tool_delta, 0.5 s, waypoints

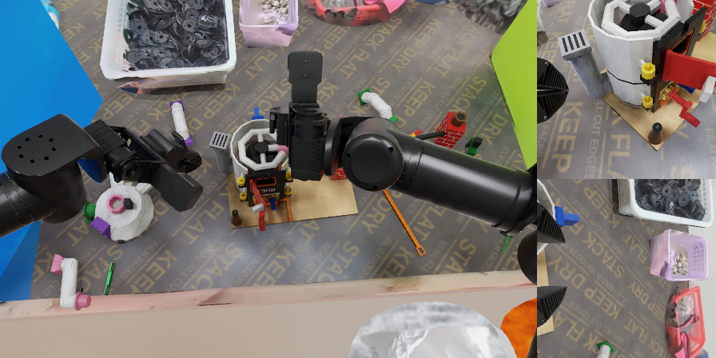R 49 659 448, -5 71 71, 100 4 4, 44. L -150 725 378, 34 86 39, -57 51 -64, 0. Camera 873, 0 91 42, 100 0 0

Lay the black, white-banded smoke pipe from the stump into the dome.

R472567486494496507502 L477538488489501478540
